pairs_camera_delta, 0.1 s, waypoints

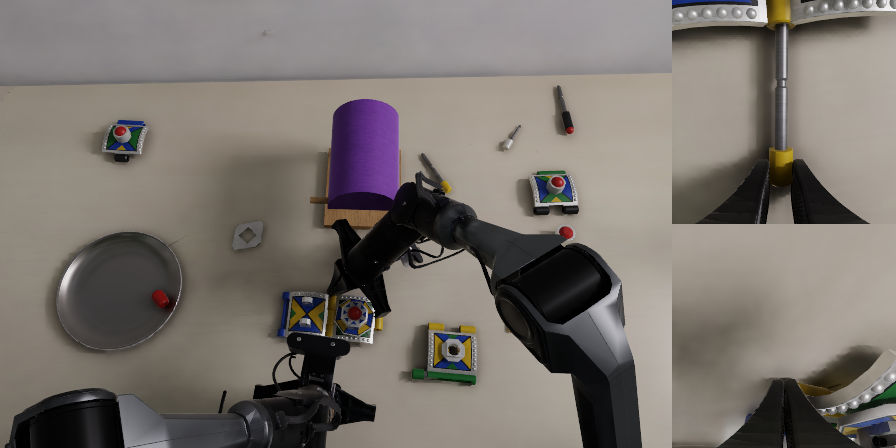R 2 105 896, -50 56 66, 40 83 -40, 0. L -24 252 827, 6 17 98, 98 15 -8, 12. Camera 872, -3 -43 -90

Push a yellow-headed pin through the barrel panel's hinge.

R: position x=+0 y=+1 z=+0 rotation rx=-0.8 ry=+0.1 rz=-0.6 | L: position x=+2 y=+0 z=-1 rotation rx=-0.2 ry=+0.1 rz=-0.5 grip=-12
